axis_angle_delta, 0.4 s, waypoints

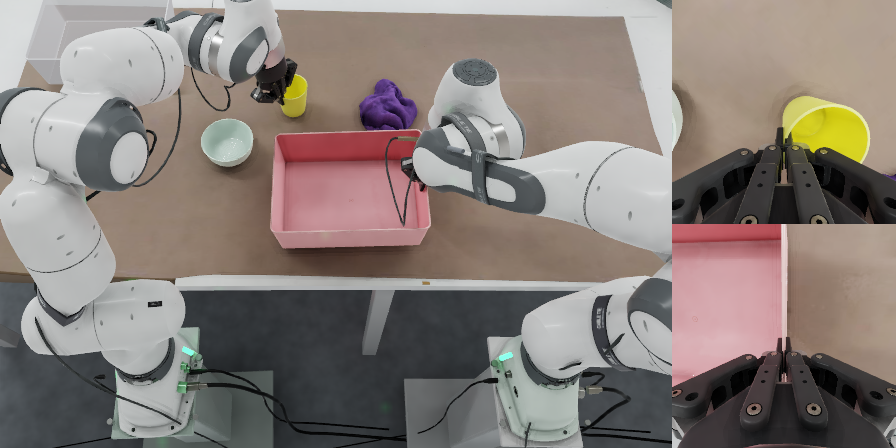R 325 -156 107, 0 9 -100, 2 -100 -9, 3. L 575 159 72, 9 -11 -99, 73 -67 14, 4. Camera -276 30 1121, 45 0 -89, 1 -100 1

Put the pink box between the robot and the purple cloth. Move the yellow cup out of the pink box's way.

right position: -0.6 0.2 -2.2; rotation: 0.91 0.30 -0.30 1.7; gripper: 0.0
left position: 0.3 0.4 -0.8; rotation: 0.68 -0.45 0.58 2.2; gripper: 0.0
